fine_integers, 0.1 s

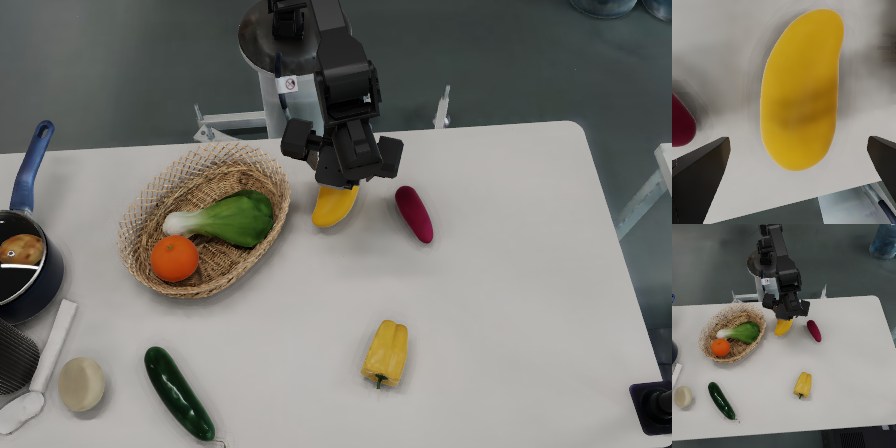R 405 109 88, -4 -1 -100, -23 -97 2, 86. Camera 962 103 964, -46 0 -89, 0 100 0
40508,10942,8813,31053,-3673,-579,8600

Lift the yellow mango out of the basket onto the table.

40139,10851,12292,31065,-3674,-534,8572
